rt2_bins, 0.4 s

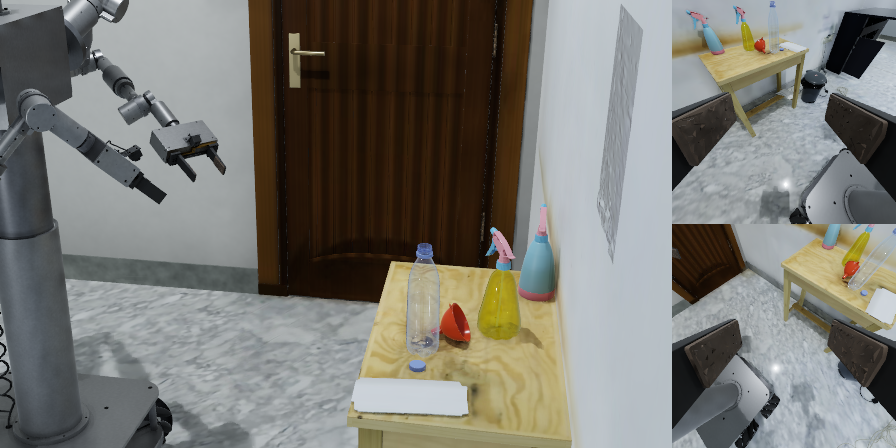R 429 -184 317, 53 48 -70, 68 -74 0, 78. L 407 234 214, 69 -57 -45, -64 -77 0, 78. Base. Camera 1112 -1783 931, -17 91 -38, 98 18 0

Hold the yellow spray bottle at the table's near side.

0 128 128 128 128 128 128 0 128 128 128 128 128 128 0 144 128 128
